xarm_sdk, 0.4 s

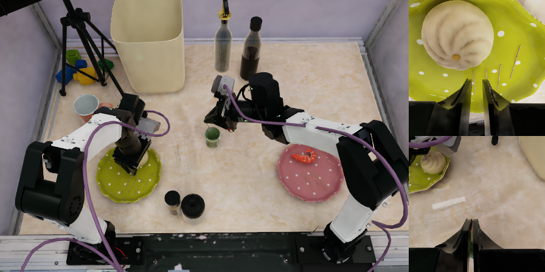R 333 28 150, 23 92 -31, 97 -25 -3, 1. L 227 250 42, 6 -5 -100, -44 -90 2, 11. Camera -159 30 953, 48 1 -88, -1 -100 -1
right.set_servo_cartesian([333.4, 28.4, 149.7, -174.8, -71.6, 70.3])
right.set_gripper_position(8)
left.set_servo_cartesian([227.5, 250.4, 41.5, 178.9, -4.2, -26.2])
left.set_gripper_position(110)

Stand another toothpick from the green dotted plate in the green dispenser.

right.set_servo_cartesian([337.7, 29.3, 161.0, -176.6, -73.6, 72.1])
right.set_gripper_position(0)
left.set_servo_cartesian([221.8, 257.6, 43.0, 180.5, -2.2, -25.4])
left.set_gripper_position(99)
